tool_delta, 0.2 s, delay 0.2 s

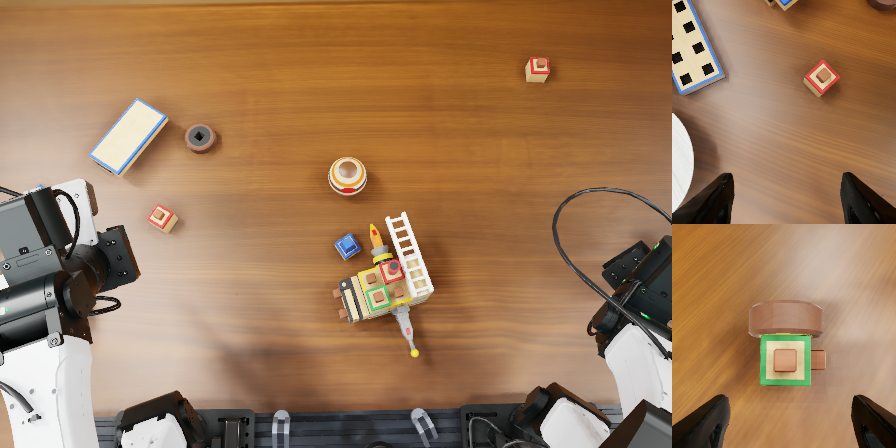R 479 841 195, 60 69 42, 57 0 -82, 62. L -301 710 193, -15 87 47, 96 0 29, 53. Camera 903, 0 95 31, 100 0 0

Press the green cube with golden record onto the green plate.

R504500517500501500501 L500500500500500500501
